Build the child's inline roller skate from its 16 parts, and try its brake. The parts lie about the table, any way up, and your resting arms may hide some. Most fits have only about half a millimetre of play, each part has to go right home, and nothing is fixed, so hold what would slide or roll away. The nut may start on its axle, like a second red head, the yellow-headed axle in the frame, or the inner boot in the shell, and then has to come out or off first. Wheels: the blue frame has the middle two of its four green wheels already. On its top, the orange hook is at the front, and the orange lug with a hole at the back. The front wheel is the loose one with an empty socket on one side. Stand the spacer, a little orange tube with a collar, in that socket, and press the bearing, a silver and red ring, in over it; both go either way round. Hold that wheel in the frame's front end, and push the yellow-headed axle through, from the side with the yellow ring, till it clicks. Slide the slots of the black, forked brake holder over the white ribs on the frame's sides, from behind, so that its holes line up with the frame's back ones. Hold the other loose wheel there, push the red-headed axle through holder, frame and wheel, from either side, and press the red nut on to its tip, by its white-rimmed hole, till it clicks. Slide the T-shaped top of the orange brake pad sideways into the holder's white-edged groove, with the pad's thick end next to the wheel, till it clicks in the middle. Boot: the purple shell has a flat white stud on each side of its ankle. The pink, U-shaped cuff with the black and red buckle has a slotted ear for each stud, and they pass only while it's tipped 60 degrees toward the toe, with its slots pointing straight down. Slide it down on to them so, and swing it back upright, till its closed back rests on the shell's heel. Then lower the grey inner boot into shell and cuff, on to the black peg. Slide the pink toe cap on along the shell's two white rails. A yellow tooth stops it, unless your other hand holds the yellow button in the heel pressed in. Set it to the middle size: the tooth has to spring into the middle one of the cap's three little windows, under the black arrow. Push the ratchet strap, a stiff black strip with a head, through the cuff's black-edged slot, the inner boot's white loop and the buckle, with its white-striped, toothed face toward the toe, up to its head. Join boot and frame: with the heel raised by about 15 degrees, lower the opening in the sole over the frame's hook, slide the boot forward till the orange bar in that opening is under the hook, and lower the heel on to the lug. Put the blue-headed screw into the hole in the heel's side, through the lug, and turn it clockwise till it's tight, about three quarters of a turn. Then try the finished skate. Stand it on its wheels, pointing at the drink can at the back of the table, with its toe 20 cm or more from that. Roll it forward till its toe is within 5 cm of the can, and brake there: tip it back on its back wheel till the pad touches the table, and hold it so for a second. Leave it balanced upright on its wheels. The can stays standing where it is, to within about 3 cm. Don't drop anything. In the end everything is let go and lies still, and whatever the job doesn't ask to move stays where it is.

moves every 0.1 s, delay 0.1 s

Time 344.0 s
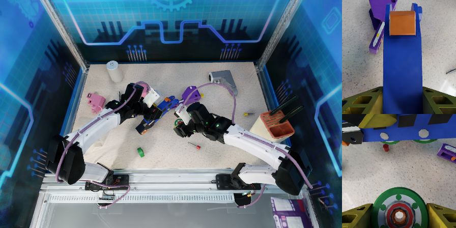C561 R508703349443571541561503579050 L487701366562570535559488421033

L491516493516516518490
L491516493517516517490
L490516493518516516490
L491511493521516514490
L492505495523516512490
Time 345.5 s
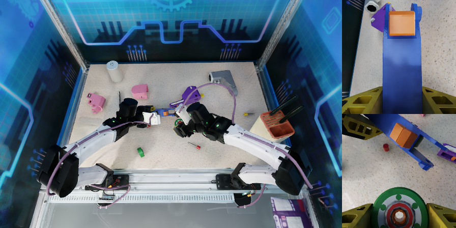C561 R508703349444571541561503579050 L480708367559557557506568427033

L501488498528520498490
L502487497528521497490
L503485497529521496490
L503487495528522496490
L504491494527522495490
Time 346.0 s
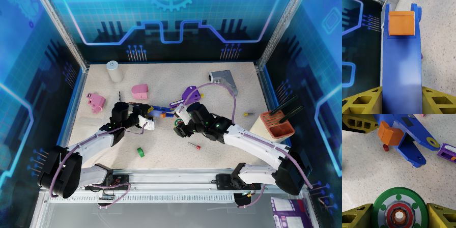C561 R508703349444571541561503579050 L478706368571538560495587450033

L503494493526522495490
L503494491525522494490
L503492490525522493490
L503491489524521493490
L503491487522520493490
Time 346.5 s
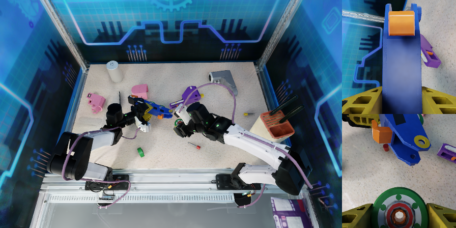C561 R508703349444571541561503579050 L477705370583518552494597476033

L502492485519517494490
L502494485516515495490
L501497486510511497490
L500501487505507499490
L500503490502505500490
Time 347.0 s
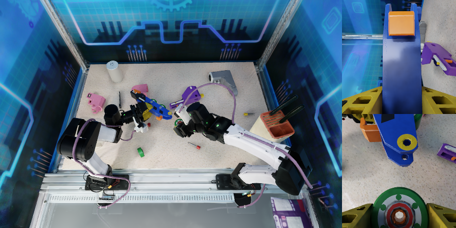C561 R508703349444571541561503579050 L478701369591502541499600497033

L499507492499503501490
L498510493498502501490
L498511494497501501490
L499510496497501501490
L499506499
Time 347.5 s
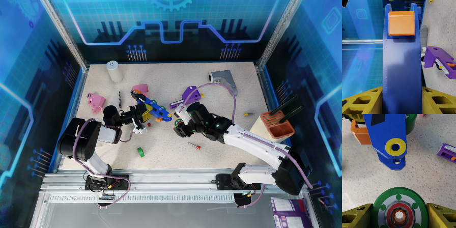C561 R508703349444571541561503579050 L478701367593501538499600499033

L499503500
L499502501
L500502500
hold
hold
hold
L500502500
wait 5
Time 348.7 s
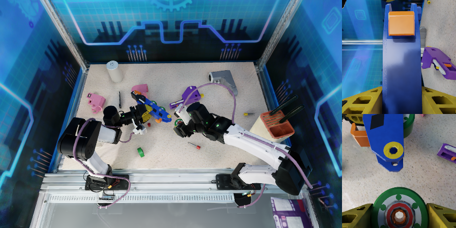C561 R508703349444571541561503579050 L478702367593502537499600498033

hold
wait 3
R497500501
R494500503
R492500504
R493499503
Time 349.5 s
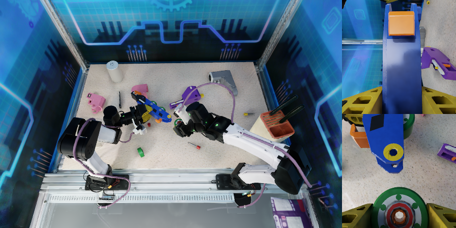C561 R508703349444572541561503579050 L478702367593502537499600498033

R492498503
R491497503
R489497503
R491497503
R494496502
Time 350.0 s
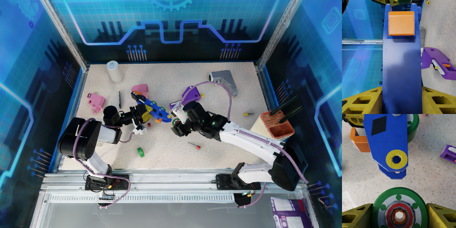C561 R505704350444573540561503580050 L478702367593502537499600498033

R496496502
R496496502
R496496502
R496496502
R497495503
R498496503
R499497503
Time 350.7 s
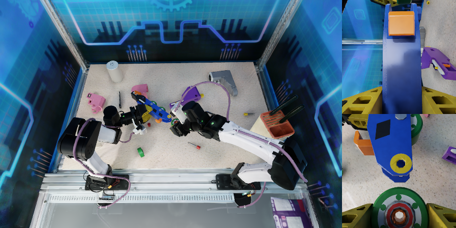C561 R504703350444572540560504580050 L478702367593502537499600498033

R499498502
hold
hold
hold
hold
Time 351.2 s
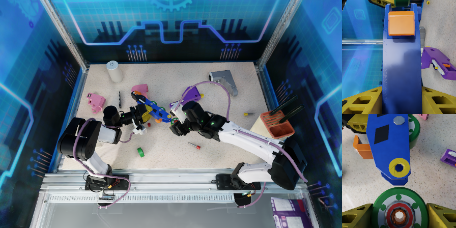C561 R504703351443571541561503579050 L478702367593502537499600498033

R499500501498500497490
R497499502497500495490
R497501503495500493490
R498504501494499492490
R497504501494499492490
R498505501494499493490
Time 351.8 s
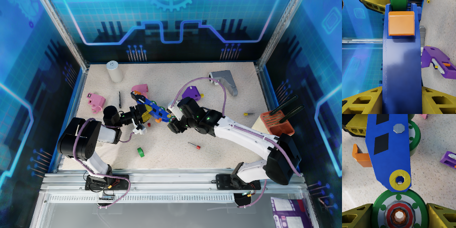C561 R501702353447576538561503579050 L478702367592502538499600497033

R499505500495499494490
R500505500496499495490
R500505500497499496490
R499504501498499497490
R500504501
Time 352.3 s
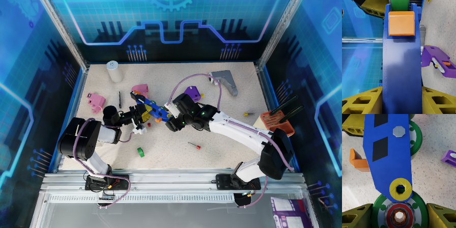C561 R500702354451580536562503579050 L477702367592502539499600497033

R500502500
L501500499
L501500499
R500500501
R500499501
R500498501
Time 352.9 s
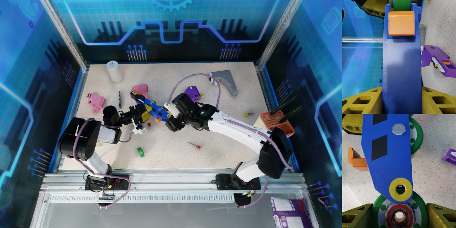C561 R500703354452580535562503579050 L477702367592502539499600498033

R500497501
R500496501
R500496501
R500496501
R499496501
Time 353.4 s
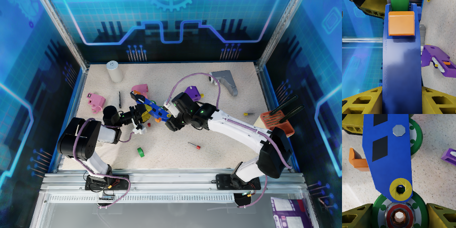C561 R500702354452581535562503579050 L477702367592502539499600498033

R499495502
R499494502501499502490
R499494502502499503490
R498494502503499504490
R497495503504499505490
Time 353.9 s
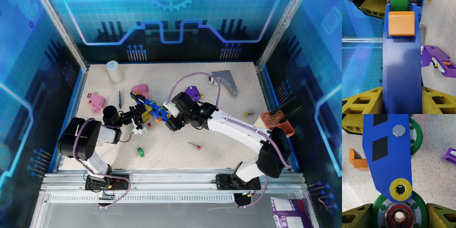C561 R500702354453581534562503579050 L477702367592502539499600497033

R497495503505499507490
R497496504506499508490
R496495504507499509490
R495494504507499509490 L501497499
R495494504507499509490 L501497499
R495494505507500508490 L501497499
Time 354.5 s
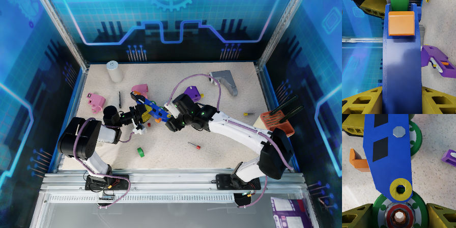C561 R500703354451579536562502579050 L477703367592503539498600497033

R495493505506500507490 L501497499
R496493505505500506490 L501497499
R496493504505500506490 L501497499
R496493504505500506490 L501497499
R496493504504500506490 L501497499
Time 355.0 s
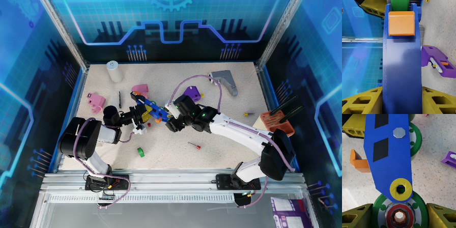C561 R500703354449577538562502579050 L477703367592503539498600496033

R496493504503499504490 L501497499
R496493504503499504490 L501497499
R495493503502499503490 L501497499
R495493503503499503490 L501497499
R495493503502499503490 L501497499
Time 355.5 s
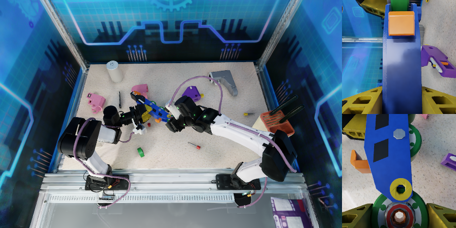C561 R500703354448576539562502579050 L477703367592503539498600497033

R496494503502499502490 L501497499
R496494502 L501498499
R496495502 L501498498
R496495502 L501498498
R497495502 L501499498
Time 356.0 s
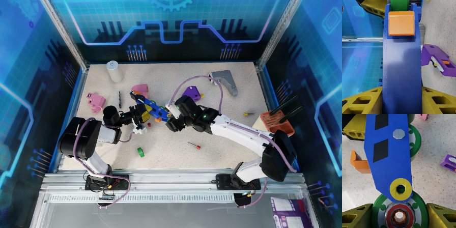C561 R500703355447575539561502579050 L477703368592502539498600497033

R496495502 L501499498
R497495502 L501499498
R497495502 L501499498
R497495502 L501499498
R497495502 L501499498
R497495502 L501499498
R499497500 L501499498
R502499498500500501490 L501499498
R503499497 L501499498
R504499496 L501499498
R504500496 L501500498
R504500496 L501500498
R504501496 L501501498
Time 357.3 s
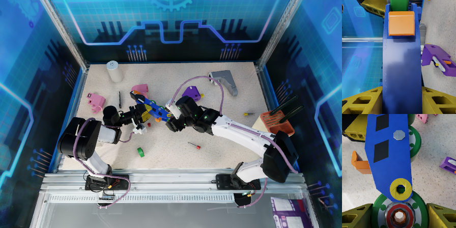C561 R500702355446574540561502579050 L477702368592502539499600498033

R504501496
R504502497497500497490 L501501499
R504503497496500495490 L501502499
R504503498494500493490 L501502499
R503504498493500491490 L501502499
R502505500492500490490
R501506502493500491490 L499502501
R499506503494500492490 L499502500
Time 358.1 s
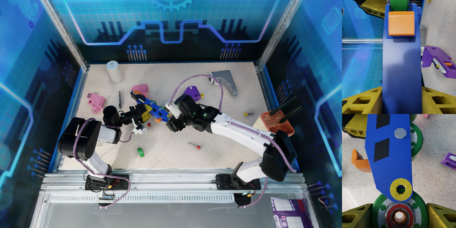C561 R500702354449578537560502580050 L477702367592502538499600498033

R498506504495500494490
R497505505496500495490
R496504506497501496490
R495503507498501497490
R494502508498501498490
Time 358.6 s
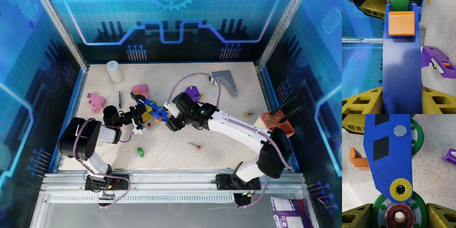C561 R500702354452581534560502580050 L477703367592503538499600497033

R495502507
R495502507
R495502506
R495502506
R496502506
R495502506
R495502506
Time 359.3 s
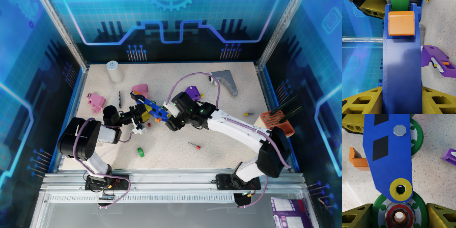C561 R500702354453582533561502580050 L477703367592503539499600497033

R496502505
R496502504 L502499498
R496502504 L502499498
R496502504 L502499498
R496502504 L502499498
R496502504 L502499498
R496502504 L502499498
R496502504 L502499498
R496502504 L502499498
R496502504 L502499498
R496502504 L502499498
R500501500 L502499498
R504501497 L502499498
R505501496 L502499498
R507501494 L502499498
R509501492 L502499498
R509502493 L502499498
R508502494 L501499499
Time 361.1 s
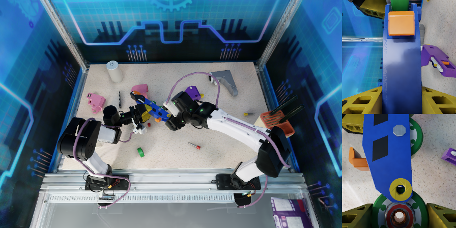C561 R500702354453582533561503580050 L477703367592503539499600496033

R507505496
R507508497498501497490
R506508498498501497490
R505508499497501497490
R504509500497501497490
R503508501497501497490
R503508501498501497490
R503508501498501497490
R503509501498501497490
R503509501498501497490
R503509501498501497490
R503508501498501497490
R503507500498500497490
R502506500498500497490
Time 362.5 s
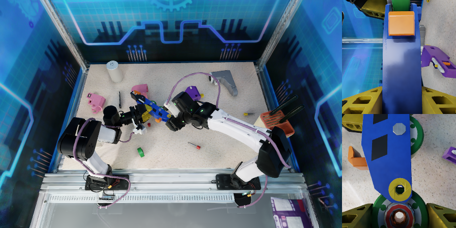C561 R500703354453582533560503580050 L477702367592502539498600498033

R502504499
R503504499
R503504498
R503504498
R503504498
R503504498
R503504498
R503504498
R503504498
R503504498
R503503498
R503503498
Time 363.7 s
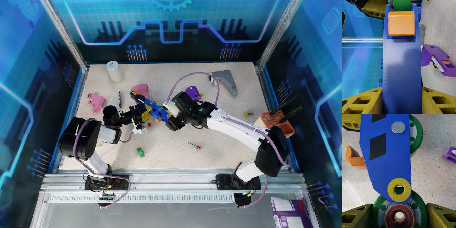C561 R500703354453582532560503580050 L477703368592503539498600498033

R503503498
R502503499
R500503499
R499504500
R498503501
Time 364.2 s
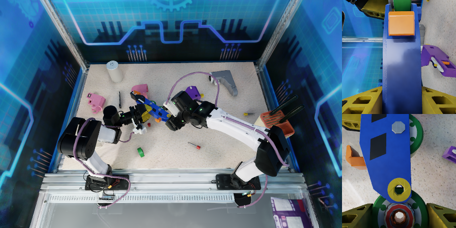C561 R500703354454583531560503580050 L477703368592503539498600497033

R498503501
R497503502 L500498499
R496503502 L501498499
R496503502 L501498498
R495503501 L501498498
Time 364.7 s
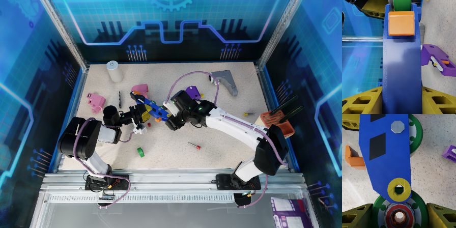C561 R500703355455584531561503579050 L477703368592503540498600497033

R495502501 L501498498
R495502501 L501498497
R494502502 L501498497
R494501502 L501498497
R494501502502500502490 L501498497
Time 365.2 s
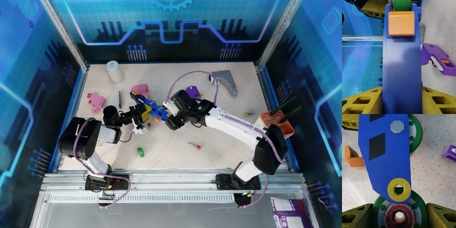C561 R500703355455584531561503579050 L477703368592503540498600497033

R493501502502500503490 L501498497
R493500502503500504490 L501498497
R492500502503500504490 L501498497
R492499503504500505490 L501498497
R492499503504500506490 L501498497
R491499503505500507490 L501498497
R491498503505500506490 L501498497
R492498503505500506490 L501497496
R492498503504500506490 L501497496
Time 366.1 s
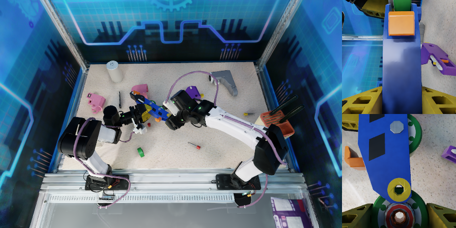C561 R500703355455584531561503579050 L477703368591503540498600496033

R492498503504500506490 L502497496
R492498502504500505490 L502497496
R492498502504500505490 L502497496
R492497502504500505490 L502497496
R492498502504500505490 L502497496
R492498502504500505490 L502497496
R492498502504500505490 L502497496
R492497503504500505490 L502497496
R492497503504500505490 L502497496
R492497503504500505490 L502497496
R500499498502500503490 L502497496
R507500494500500500490 L502497496
R510501491 L502497496
R513501489 L502497496
R514501488 L501497496
R515501488501500501490 L499497498
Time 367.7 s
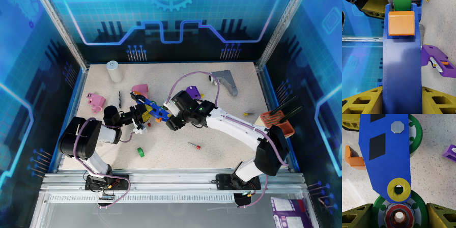C561 R501703354454583531560504580050 L478703367592503539498600496033

R514501490503499503490 L497497501
R514502491504498505490 L497498503
R513504493505496506490 L496498506501496500490
R511506490505494507490 L493499511500492500490
R509513490505494507490 L492500512500491500490
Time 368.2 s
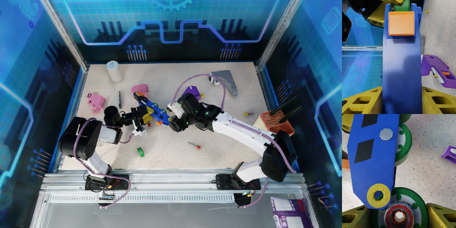C561 R503703354448578534558504581050 L479702364595502532499600498033

R508519489504493506490 L492500512500492500490
R506528487503492505490 L493500511500492500490
R506535485502491504490 L494500510500493500490
R505541483501491502490 L496499508500495500490
R505544481499490500490 L498497506500497500490
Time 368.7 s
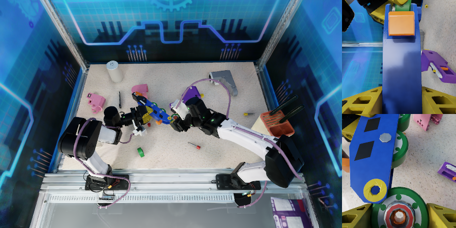C561 R503705357436565541554501584050 L478704366593503536498600497033

R503544481496490498490 L500495503
R501545481494490496490 L501493501
R497544482493490495490 L501492500
R496544481492489494490 L503492497503503499490
R496543480491490493490 L505491495503504498490
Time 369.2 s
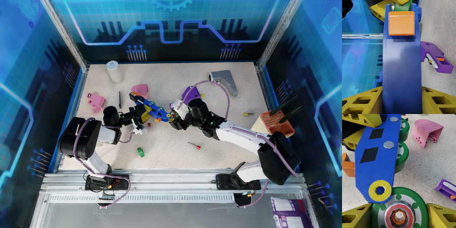C561 R500706361428554544550496586050 L476705369590505542497600495033

R494542479490490492490 L508491493502506498490
R492541478490489492490 L510490490501507497490
R491540477489489491490 L511490488500509497490
R491538474489489492490 L513489486500510496490
R491536472488488491490 L515488483500512496490
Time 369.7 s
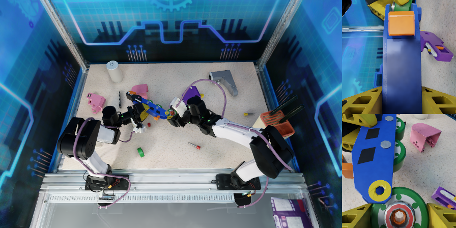C561 R498707366428552545550494587050 L473706371587506549495600497033

R491534471488488491490 L517487482500513496490
R491533469486488490490 L517487481500514495490
R492532467485488489490 L519487479500515495490
R493531465484488488490 L520486478500516495490
R494530465484489488490 L520486478501516495490
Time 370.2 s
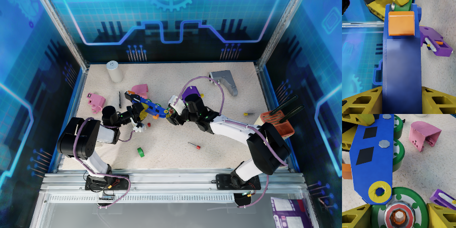C561 R497708368429555544549494587050 L472706373586507551494600496033

R494529464483489488490 L520486477501516496490
R495529464483489488490 L520486477502516496490
R496529464485490489490 L520486478502516496490
R496531464486490491490 L520487478503516497490
R496531464487490492490 L520487478504516497490
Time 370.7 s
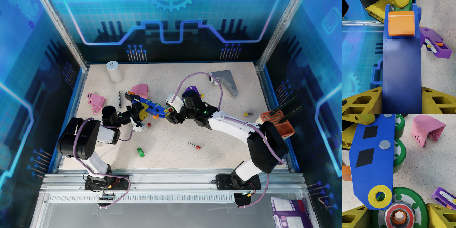C561 R496707368432561540548496588050 L472706373586507551496600493033

R496531464487490492490 L520487478504516497490
R496531464487490492490 L520487478504516497490
R496531464487490492490 L520487478504516497490
R496532464488490492490 L520487478504516497490
R496532464488490492490 L520487478505516497490
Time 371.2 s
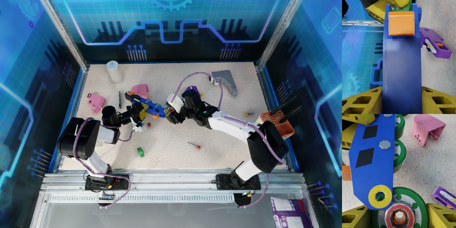C561 R497707368432562540548496588050 L472706373586507551497600493033

R496532464488490492490 L519487478505516497490
R496531464488490492490 L520487478505516497490
R496531464488490492490 L520487478505516497490
R496532464488490492490 L520487478505516497490
R496532464488490492490 L520487478505516497490
R500500500500500500490 L520487478505516497490
L520487478505516497490
L520487478505516497490
R498503496 L520488477504516498490
R498504495 L520489477504517498490
R498504495 L520489477504517498490
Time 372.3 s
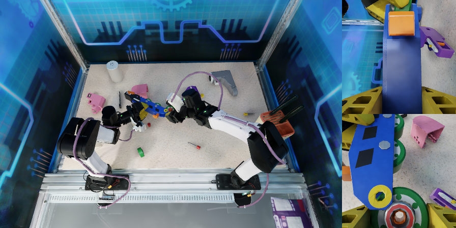C561 R496706369432561540548495588050 L472705373585506552497600493033

R498505495 L520490477504517498490
R498504495 L520490477504517498490
R500503492497500499490 L520490476504517498490
R501502490496501498490 L520490477504517498490
R502501488495502498490 L520490477504517498490
R505501486494503497490 L520490477504517498490
R505501483493504497490 L520490477504517499490
R506500482493505497490 L519491477505516499490
R505501481493505496490 L517491479505516499490
R505501481492505496490 L516492480505515499490
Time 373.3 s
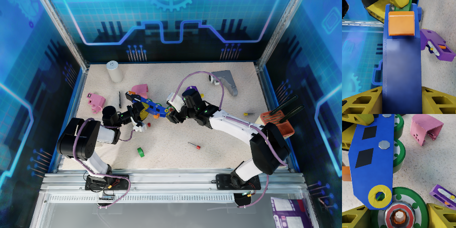C561 R498705367434563540549497587050 L473705372586505550498600492033

R505501480492505496490 L515493481505514500490
R506502480492505496490 L514494482505513500490
R506501480492505497490 L512494483505513500490
R505501480492505497490 L511494485505512500490
R505500480492505498490 L509495486505510500490
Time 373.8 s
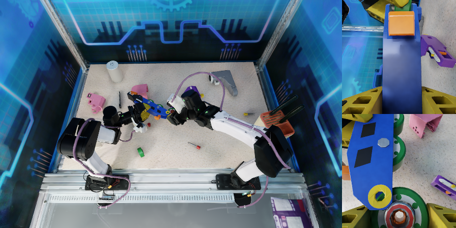C561 R499704364438567540553498585050 L475704370588504547499600493033

R505501480492505498490 L508496488504509500490
R505501481492506498490 L506497489503507500490
R505501481491506498490 L505498491503506500490
R504501484492505499490 L503498493503505500490
R503502486494504499490 L503499494503504500490
